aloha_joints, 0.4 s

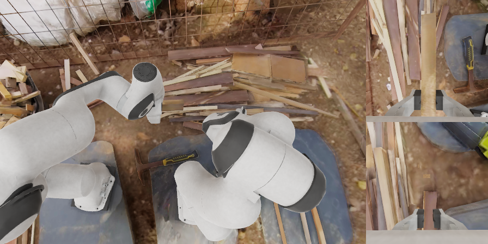R joints -54 11 29 -169 19 187 92, 295 -397 104, 14 -1 -99, -99 4 -14, 14. L joints 3 -10 -43 -147 -11 139 95, 344 -26 257, 0 1 -100, -99 -16 0, 20. Camera 80 -170 1098, 22 3 -97, 12 -99 0
[0.060, -0.182, -0.742, -2.570, -0.184, 2.423, 1.662, 0.25, -0.946, 0.201, 0.504, -2.957, 0.328, 3.267, 1.612, 0.18]

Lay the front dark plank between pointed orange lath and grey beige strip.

[0.060, -0.182, -0.742, -2.570, -0.184, 2.423, 1.662, 0.00, -0.946, 0.327, 0.519, -2.952, 0.354, 3.379, 1.642, 0.19]
